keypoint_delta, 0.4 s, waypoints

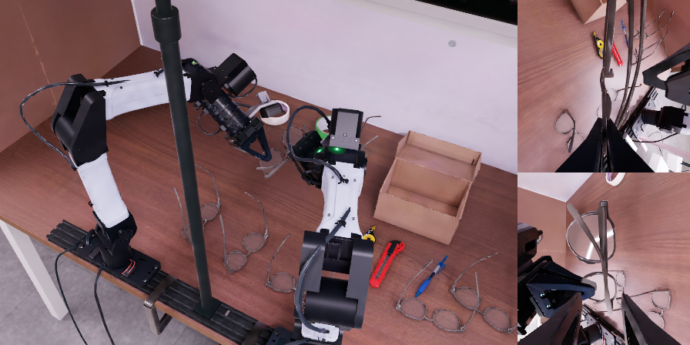R 76 762 786, -43 57 70, 55 78 -29, 37. L 14 788 815, 66 69 -29, 33 -62 -72, 4. Camera 1021, 0 72 70, 100 0 0

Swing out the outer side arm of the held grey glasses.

R490514504503507497500499500 L496502505499505509499500500
